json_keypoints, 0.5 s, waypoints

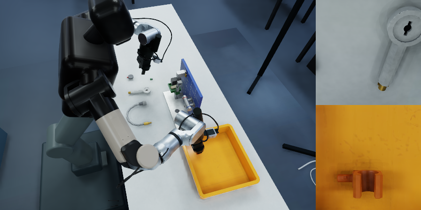R 400 -320 117, 26 1 -96, 3 -100 0, 48. L 240 235 157, -23 -1 -97, 7 -100 0, 46. Camera 92 -727 1114, 15 57 -81, 97 -26 0
{"right": {"points": [368.6, -321.1, 233.2, 399.4, -286.3, 117.4, 401.3, -354.3, 117.5]}, "left": {"points": [268.0, 237.0, 273.5, 242.0, 202.4, 156.8, 237.7, 268.6, 156.9]}}

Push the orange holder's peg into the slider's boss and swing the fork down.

{"right": {"points": [389.9, -320.6, 161.0, 420.2, -286.1, 45.1, 421.6, -354.0, 45.1]}, "left": {"points": [268.1, 237.1, 273.4, 242.0, 202.1, 156.8, 237.6, 268.9, 156.9]}}
